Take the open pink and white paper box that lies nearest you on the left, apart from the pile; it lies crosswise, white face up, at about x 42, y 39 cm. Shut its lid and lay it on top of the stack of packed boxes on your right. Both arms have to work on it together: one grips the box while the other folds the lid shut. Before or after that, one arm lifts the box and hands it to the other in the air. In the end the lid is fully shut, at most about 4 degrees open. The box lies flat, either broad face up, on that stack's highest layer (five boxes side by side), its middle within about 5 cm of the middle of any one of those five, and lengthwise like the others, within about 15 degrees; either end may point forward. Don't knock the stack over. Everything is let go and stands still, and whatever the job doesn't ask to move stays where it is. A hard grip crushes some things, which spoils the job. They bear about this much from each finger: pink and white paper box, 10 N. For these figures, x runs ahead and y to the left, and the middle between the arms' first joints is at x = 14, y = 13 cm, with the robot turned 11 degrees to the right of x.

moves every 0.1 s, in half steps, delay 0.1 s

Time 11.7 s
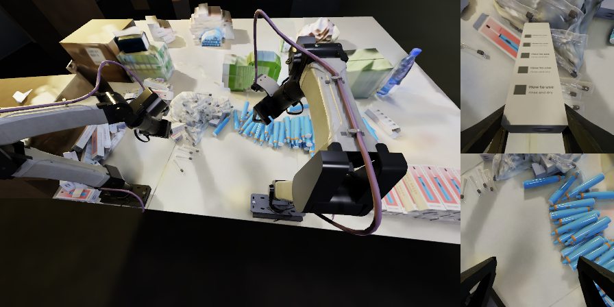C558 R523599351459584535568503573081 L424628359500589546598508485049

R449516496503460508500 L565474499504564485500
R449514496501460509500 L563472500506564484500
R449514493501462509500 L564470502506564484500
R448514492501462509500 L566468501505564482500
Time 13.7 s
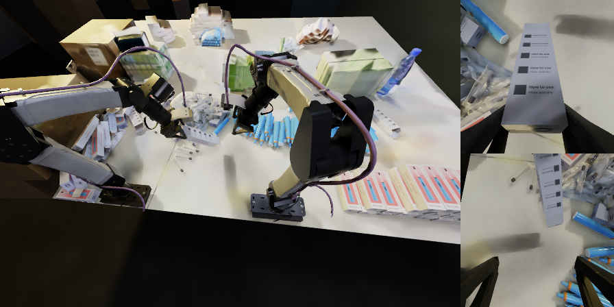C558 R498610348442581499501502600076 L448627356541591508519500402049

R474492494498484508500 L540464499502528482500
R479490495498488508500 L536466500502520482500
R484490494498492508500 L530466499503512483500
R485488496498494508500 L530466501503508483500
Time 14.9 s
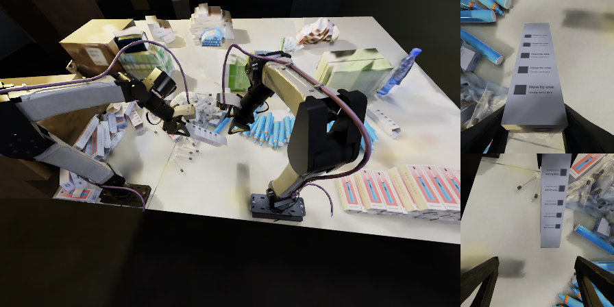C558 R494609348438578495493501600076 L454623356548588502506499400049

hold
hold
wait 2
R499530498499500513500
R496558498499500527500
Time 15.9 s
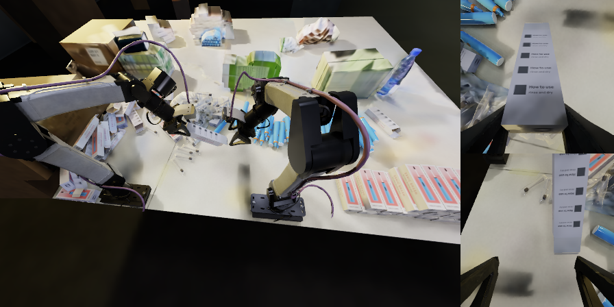C558 R494623344427567490494508599076 L454623356549587503506500400049

R485574517512500553500
R485574517513500554500
R487570516514500553500
R490568517516500555500
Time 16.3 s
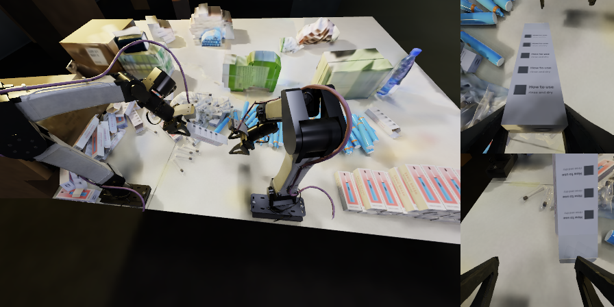C558 R493638344413548489493509599076 L454623356549587503506500400049

R481556515518500534500
R471544515519500514500
R465524512518502502500
R457516512513502498500
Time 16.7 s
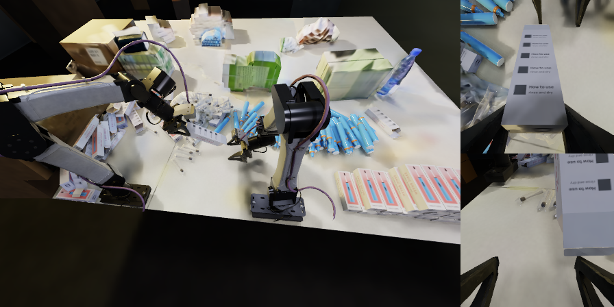C558 R490649344407536490492505600076 L454623356549587503506500400049

R465502512509504499500
R470488516506506498500
R474478515506506505500
R476472511503506512500
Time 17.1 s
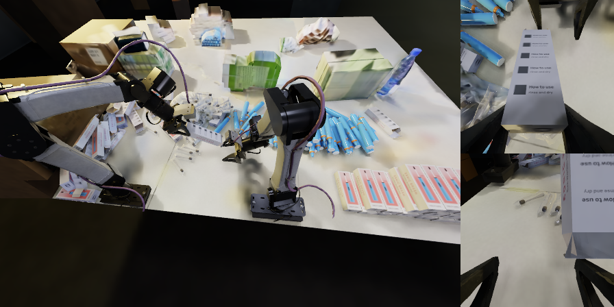C558 R484650344407535490490503599076 L454622356549587503506500400049

R480470509504506519500
R483466507503504525500
R487470506505502521500
R490474507506502515500
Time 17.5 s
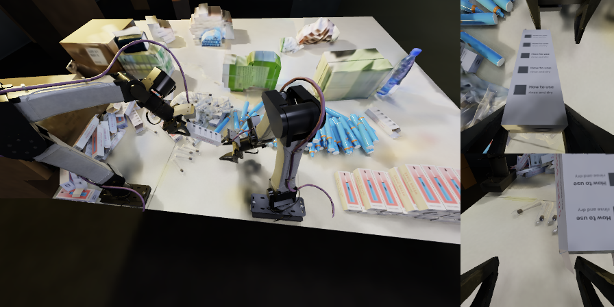C558 R482648344405530492493504600076 L454622356549587503506500400049

R511488505504500509500
R527500501502500506500
R540494502502498506500
R544492504
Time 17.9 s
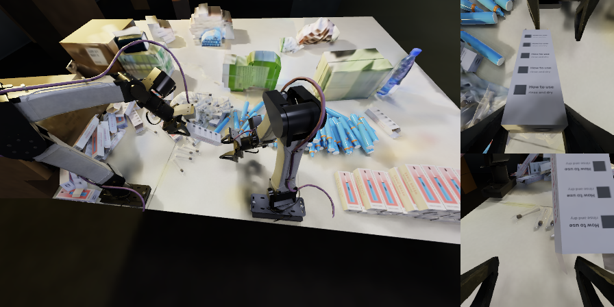C558 R483646345403525493493502600076 L454623356549587503506500400049

R539490497
R537478487
R536468482494498502500
R526472482494498502500
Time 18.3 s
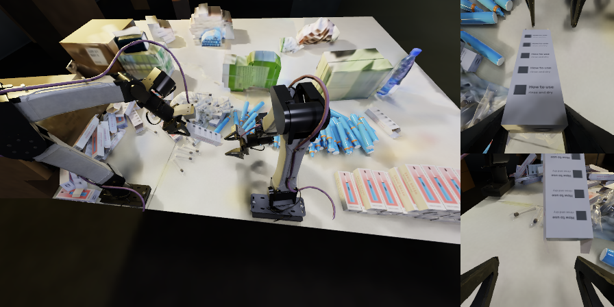C558 R489643348403524494493498600076 L454623356549587503506500400049

R515480483
R505488482
R503490491
R502490496
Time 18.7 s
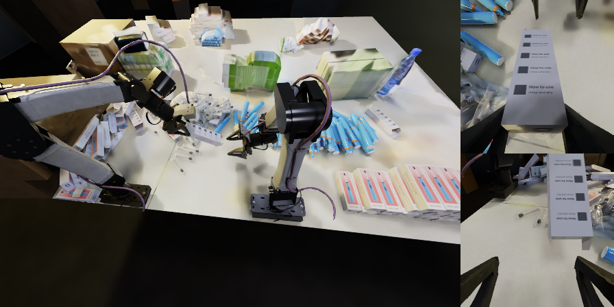C558 R491641346403524492492501600076 L454623356549587503506500400049

R503490498
R503492501
R503492501
R501496502
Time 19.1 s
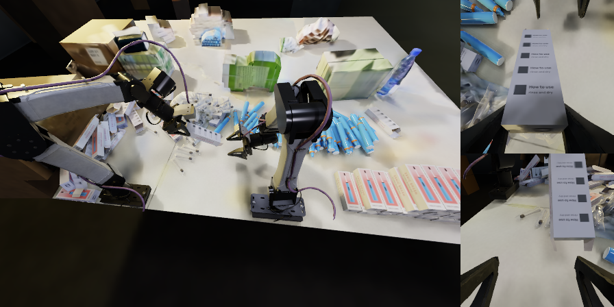C558 R491641345403524492492501600076 L454623356549587503506500400049

hold
hold
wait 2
L492504498501500487500
L484508499502500472500
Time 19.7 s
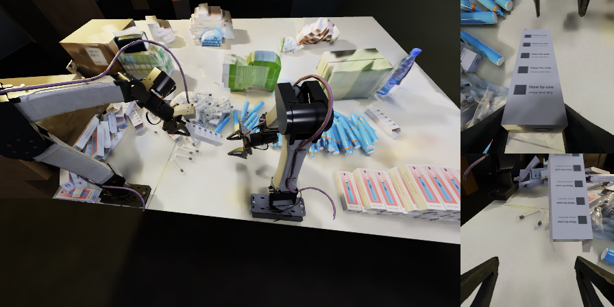C558 R491640345403523492492501600076 L454623356549587503506500400049

L479506497503500459500
L489492502507504447500
L503480505511508442500
L506480505511508439500
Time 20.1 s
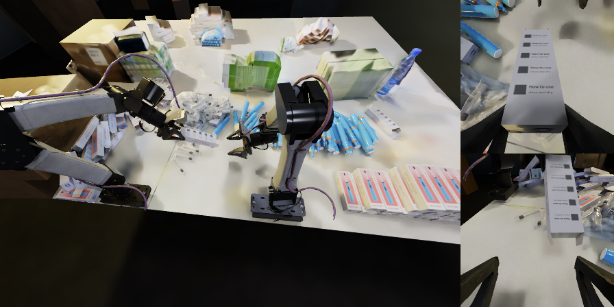C558 R491640346403523492492500600076 L448628355558581504511497401049

L512476504512510453500
L512472504513510455500
L512470504514510457500
L506476501512508458500
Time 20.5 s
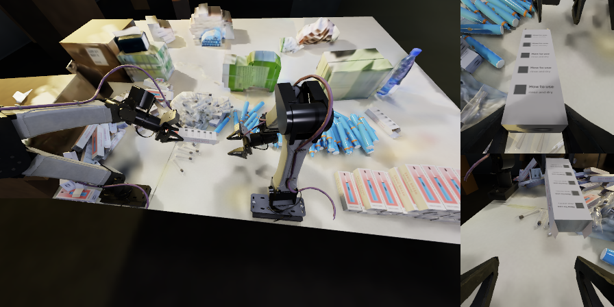C558 R491640346403523492492500600076 L446629355575566506511496401049

L503478501511508459500
L504476502512510458500
L501476502512508458500
L504474499512508465500
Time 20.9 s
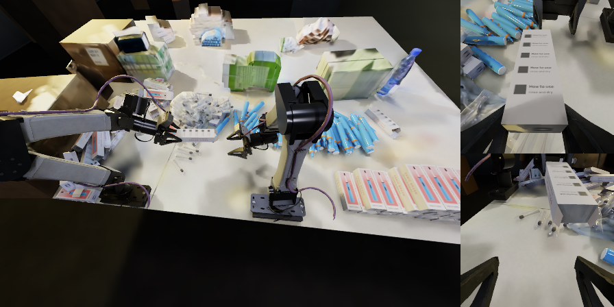C558 R491640346403523492492500600076 L443630355584553507511496401049

L509472499510508476500
L511468502509508482500
L508472502505506487500
L507478500505504489500
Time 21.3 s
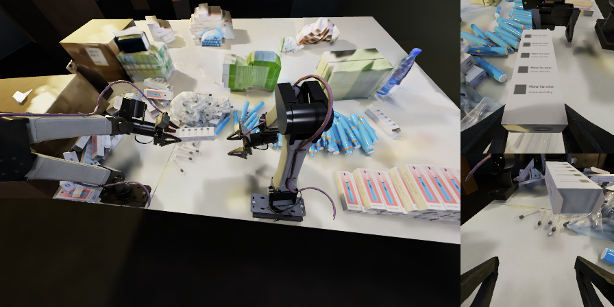C558 R491640346403523492492500600076 L443629355589546507509498400049

L507482500503504491500
L504486499503504493500
L502492499
L500496500
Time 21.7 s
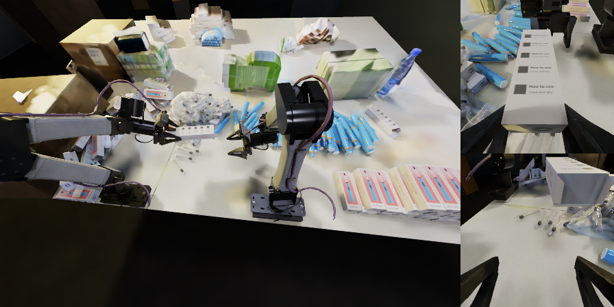C558 R491640346403523492492500600076 L444627356591542507507500400049

hold
hold
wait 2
R495494511500516500500 L502496506500498500500
R489488520501532502500 L502492511500496500500
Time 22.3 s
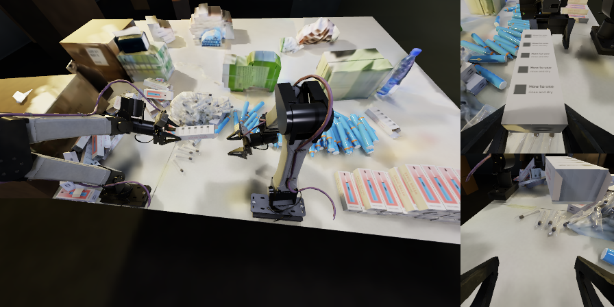C558 R491640345403523493493501600076 L444627355591541506507499400049

R484478533504546502500 L503490515
R480468562511552502500 L504488519502494499500
R478464578513560501500 L503486522502492499500
R477458579514568503500 L501488523502492499500
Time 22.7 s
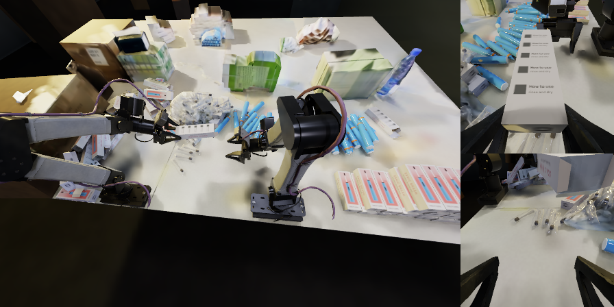C558 R490641343403524507508507599076 L445625356591540506507500400049

R479446582518574505500 L503488525500490500500
R482436587522576507500 L502486528502490499500
R487430591523576509500 L502488528502490499500
R493430589523576509500 L502488528501490502500
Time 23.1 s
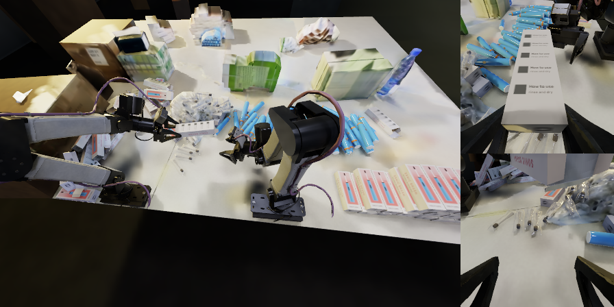C558 R486641347409527531534507594076 L445624358592539508509499400049

R498436582522576507500 L503488529501490502500
R501444577520576508500 L501490530501490502500
R506448573517576508500 L500494529501490502500
R510450571516574509500 L500496529499490503500
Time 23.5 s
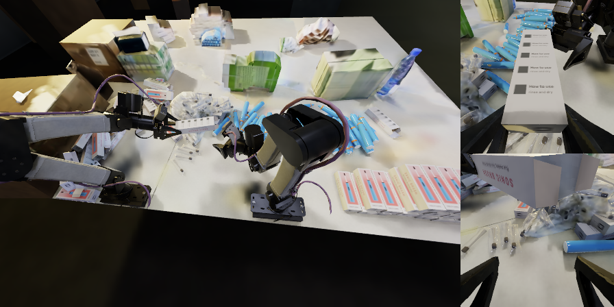C558 R481637354421526555558502582076 L445621360592538510511500401049

R516452562516562509500 L501498526499490503500
R517446564517550510500 L501500523499490503500
R515444560518540509500 L500502522499492503500
R506446554517532510500 L502502521499492503500
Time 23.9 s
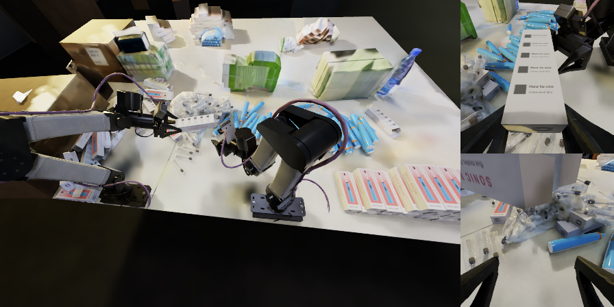C558 R481636359436527572575501566076 L445620362592537512513500401049

R502454545516528509500 L502502521499492503500
R499462542513526508500 L500500522501492502500
R500466539512524507500 L500500522501492502500
R500470532511518505500 L501502519501492502500
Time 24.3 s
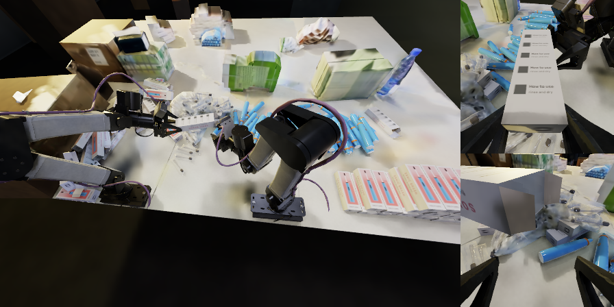C558 R481633363442523578581500559076 L445620362592537513514500401049

R501472526511516505500 L501502519499494503500
R500474522511512505500 L500504517499494503500
R499474520509510506500 L500506517499494503500
R499472520509510506500 L499504513499494503500
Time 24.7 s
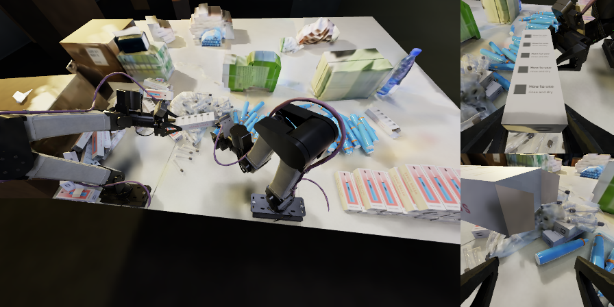C558 R482633364445524580582499557076 L445620363592537514515500401049

R498472518509510506500 L500502510
R497474517509508506500 L501500504
R500484510507504503500 L501498502
R502488506505502504500
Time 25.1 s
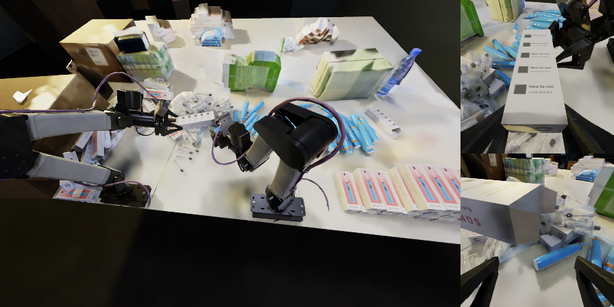C558 R481631366448521582584499554076 L445621365591538516518500402049

R499488503
R499490503
R500496500
hold
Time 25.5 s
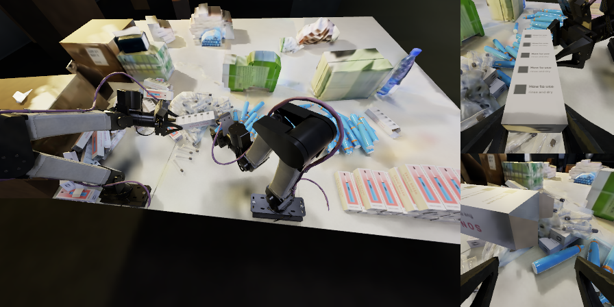C558 R481630367448519583585499553076 L445621365591538516518500402049

hold
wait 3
R500498510
R501492519
R509492520
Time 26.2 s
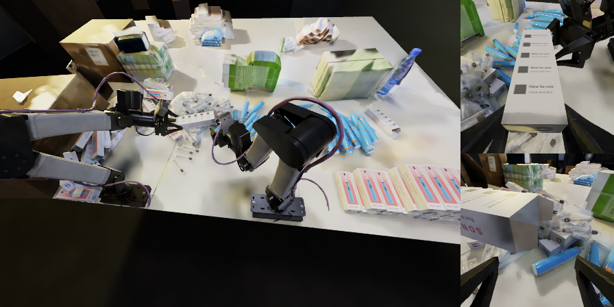C558 R481629367448518583585499553076 L445621365591538516518500402049

R519498516
R527506508495498496500
R528506502497496495500
R532502500
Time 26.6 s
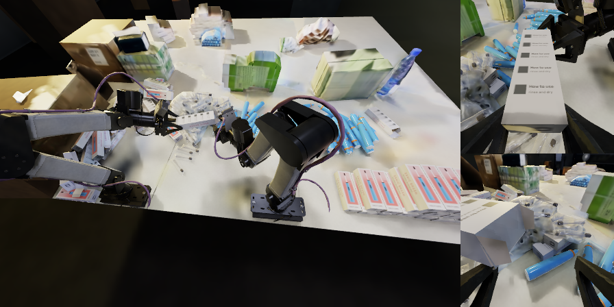C558 R485628371449518584586500551076 L445620365591538517518500402049

R531500496498494497500
R529492492498494497500
R522486490498494497500
R513480487497494495500
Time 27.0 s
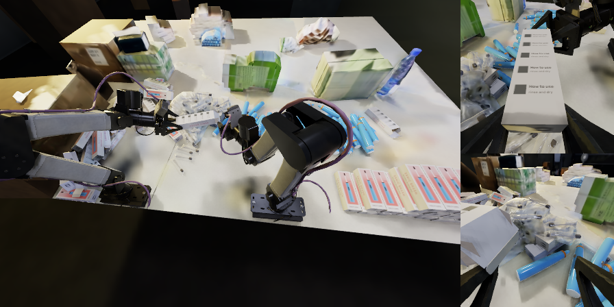C558 R490625373450516585586501551076 L445620365591538517518500402049

R508480487495494493500
R505480489495496493500
R503478493495496493500
R504488488495496493500
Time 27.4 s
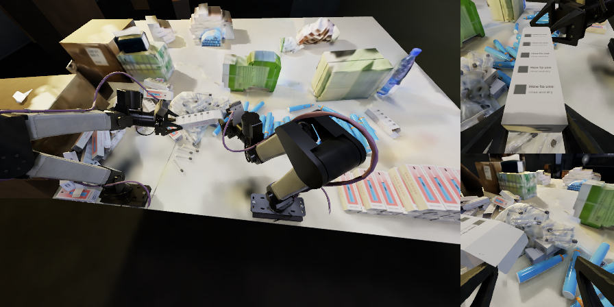C558 R491620372449516584585501552076 L445620365591538517518500402049

R508496480497496495500
R506504481497498495500
R509512477494498495500
R509520474494498495500
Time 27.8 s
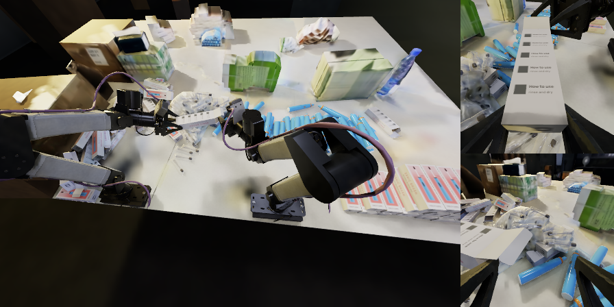C558 R492617371448515584585500552076 L445620365591538517518500402049

R511522470494498495500
R511524470494498495500
R511522473494498495500
R511518473497498495500
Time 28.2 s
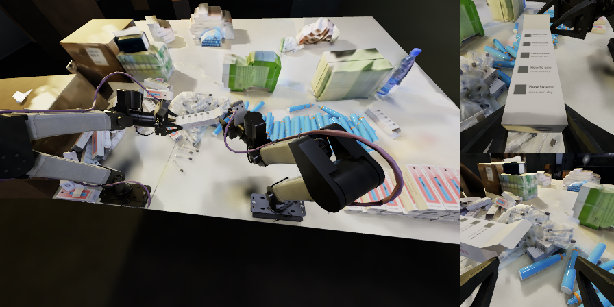C558 R493617369448516584585501552076 L445620365591538517518500402049

R507518478497498495500
R505518482494498495500
R504516488495498496500
R505516489497498495500
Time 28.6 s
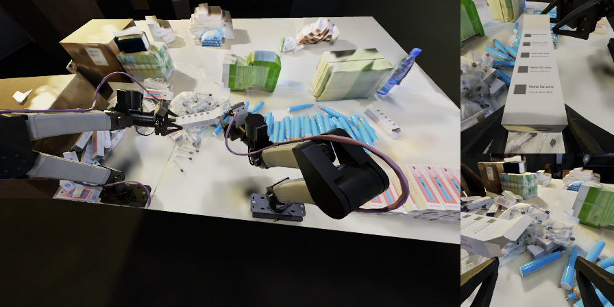C558 R494618367448516584585501552076 L445620365591538517518500402049

R502514489497498495500
R502514489497498495500
R502512489
R503510493
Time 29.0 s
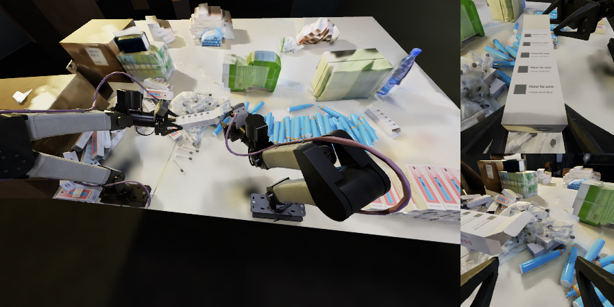C558 R494619366448517584585500553076 L445620365591538517518500402049

R499508496
R499504498
hold
hold
